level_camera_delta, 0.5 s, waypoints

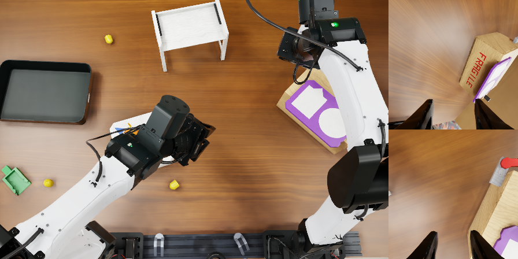R 243 710 421, 6 91 40, 94 8 -34, 30. L 30 736 220, 63 70 33, 36 -64 68, 37. Camera 903, 0 95 30, 100 0 0

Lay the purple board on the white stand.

R372509571529451493499 L657544492564492474499
